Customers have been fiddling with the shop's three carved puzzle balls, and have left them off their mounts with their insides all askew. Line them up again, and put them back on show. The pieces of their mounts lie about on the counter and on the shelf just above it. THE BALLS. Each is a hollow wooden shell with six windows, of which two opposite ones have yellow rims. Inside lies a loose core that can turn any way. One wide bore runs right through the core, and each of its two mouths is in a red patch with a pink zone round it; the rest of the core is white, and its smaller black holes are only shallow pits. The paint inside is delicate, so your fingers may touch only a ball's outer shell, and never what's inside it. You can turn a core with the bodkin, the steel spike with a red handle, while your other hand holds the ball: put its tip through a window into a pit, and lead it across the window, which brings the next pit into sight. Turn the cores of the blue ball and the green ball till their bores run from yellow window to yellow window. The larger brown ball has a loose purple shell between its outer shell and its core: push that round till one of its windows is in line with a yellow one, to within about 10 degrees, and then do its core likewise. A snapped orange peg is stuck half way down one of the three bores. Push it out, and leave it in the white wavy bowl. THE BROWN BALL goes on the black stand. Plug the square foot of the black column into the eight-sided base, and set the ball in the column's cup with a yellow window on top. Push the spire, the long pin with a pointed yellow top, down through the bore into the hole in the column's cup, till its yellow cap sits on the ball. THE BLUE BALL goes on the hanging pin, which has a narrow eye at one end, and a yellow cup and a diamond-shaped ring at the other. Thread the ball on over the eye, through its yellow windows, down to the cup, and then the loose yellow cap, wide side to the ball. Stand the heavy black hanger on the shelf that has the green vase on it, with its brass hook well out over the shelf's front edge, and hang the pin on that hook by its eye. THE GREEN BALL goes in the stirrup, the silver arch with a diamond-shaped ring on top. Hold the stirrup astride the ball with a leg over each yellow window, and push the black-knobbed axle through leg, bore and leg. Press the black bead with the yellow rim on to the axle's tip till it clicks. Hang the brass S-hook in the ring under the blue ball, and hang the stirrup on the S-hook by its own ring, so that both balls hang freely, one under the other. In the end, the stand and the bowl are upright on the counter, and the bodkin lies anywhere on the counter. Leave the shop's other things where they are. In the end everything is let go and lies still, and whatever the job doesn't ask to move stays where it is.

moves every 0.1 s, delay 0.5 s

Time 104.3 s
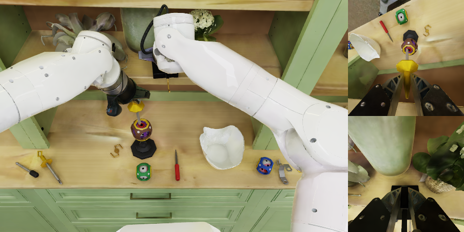C550 R498628415491567574599500512014e567595316 L475657398521588543405508530014e423578297

R503494507 L499498504502502503490
R503493504 L500496503
R503493504 L500496502
R502493503 L500496502
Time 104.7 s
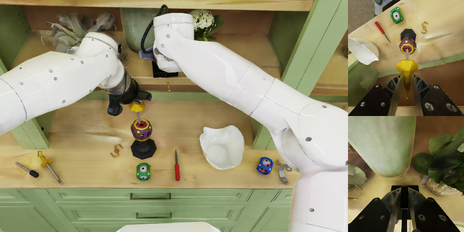C550 R498629417491567574599500512014e566596317 L478659399521588542408504538014e425578298

R502493503 L500496502
R502493503 L500496502
R502493503 L501497502
R501494502 L501497501
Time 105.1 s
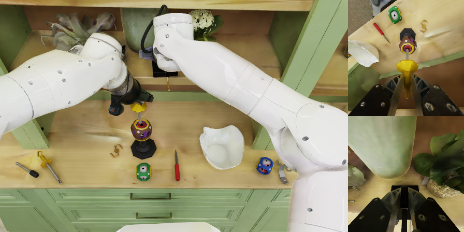C550 R498630418492566574599500512014e566596317 L478659400519588543408501540014e427577298

R500495501 L501498500
R500496500
R500498500
hold
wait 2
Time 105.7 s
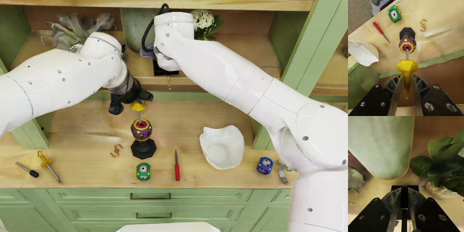C550 R498629419492566575599500511014e566596317 L478658400519588544408500540014e427577298

R500502502500500499490 L500502501
R500504503 L500503501
R500506502 L500504501501500499490
R501509500 L500504502
R501509500 L499506501501500500490e503496498
R500509499 L499505501e504495498
